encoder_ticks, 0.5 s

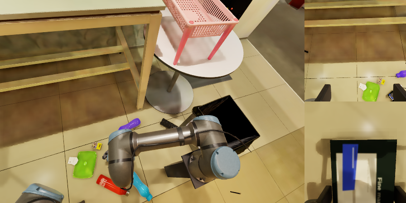R joints -13 -196 -78 3 91 41, 233 53 21, 1 0 -100, 59 -81 1, 88. L joints -46 -53 -110 -86 72 41, 371 439 1053, 48 0 -88, -2 -100 -1, 88. Camera 86 -14 1394, 40 -29 -87, -34 -93 15
1905,-184,1165,2085,3087,2517,88,1523,1441,800,1067,2868,2517,88

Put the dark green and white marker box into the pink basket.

1904,-191,1174,2082,3088,2516,84,1523,1441,800,1067,2868,2517,88
